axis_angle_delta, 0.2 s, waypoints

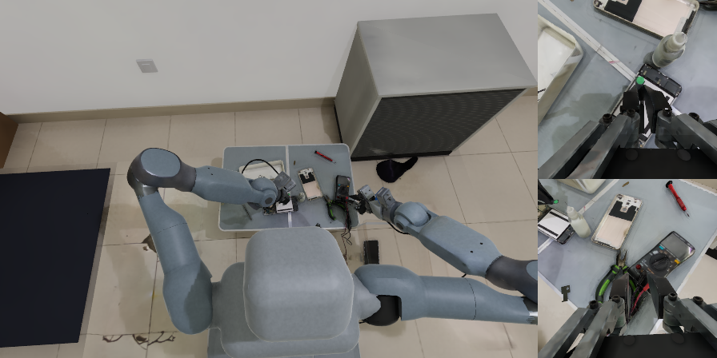R 366 -301 110, 51 39 -77, 61 -79 0, 22. L 412 -54 66, 27 -33 -90, -78 -62 -1, 8. Camera -5 34 1202, 40 -1 -92, -6 -100 -1

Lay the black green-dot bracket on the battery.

right rotation: -0.83 0.06 -0.56 0.1; gripper: 2.2
left position: -1.5 -0.1 -3.1; rotation: 0.02 0.67 -0.74 0.9; gripper: 0.0
